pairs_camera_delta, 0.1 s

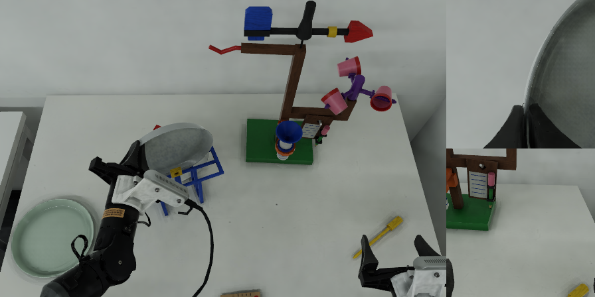R 300 171 708, 1 -65 76, 100 -1 -2, 88. L -158 2 733, 7 -81 58, 69 46 56, 2. Camera 912, 0 -50 -87

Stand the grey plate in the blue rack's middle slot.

R: rotation rx=-0.1 ry=-0.1 rz=+0.0 grip=+1 | L: position x=-1 y=+5 z=+10 rotation rx=+0.3 ry=-0.9 rz=+0.3 grip=-2
